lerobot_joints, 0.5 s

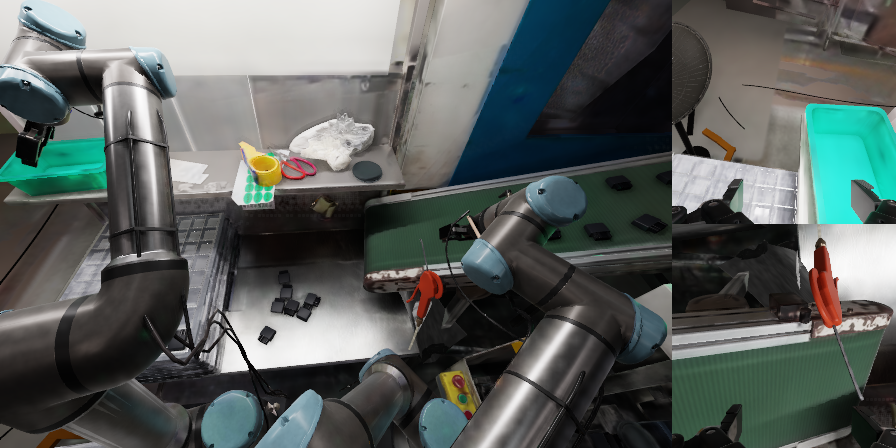R joints 45 -126 111 -96 -70 -41, 378 -294 421, 48 0 -88, 0 100 0, 88. L joints 108 -82 54 -75 -51 96, 423 692 598, -3 65 -76, 96 23 15, 87. Camera -76 27 949, 68 0 -74, 4 -100 3
{"right_j1.pos": 44.7, "right_j2.pos": -126.4, "right_j3.pos": 111.0, "right_j4.pos": -95.8, "right_j5.pos": -69.9, "right_j6.pos": -41.2, "right_grip.pos": 100, "left_j1.pos": 108.4, "left_j2.pos": -82.1, "left_j3.pos": 53.9, "left_j4.pos": -74.7, "left_j5.pos": -51.0, "left_j6.pos": 96.4, "left_grip.pos": 100}

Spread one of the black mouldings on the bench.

{"right_j1.pos": 44.7, "right_j2.pos": -126.4, "right_j3.pos": 111.0, "right_j4.pos": -95.8, "right_j5.pos": -69.9, "right_j6.pos": -41.2, "right_grip.pos": 100, "left_j1.pos": 108.4, "left_j2.pos": -82.3, "left_j3.pos": 53.3, "left_j4.pos": -73.9, "left_j5.pos": -51.0, "left_j6.pos": 96.3, "left_grip.pos": 100}
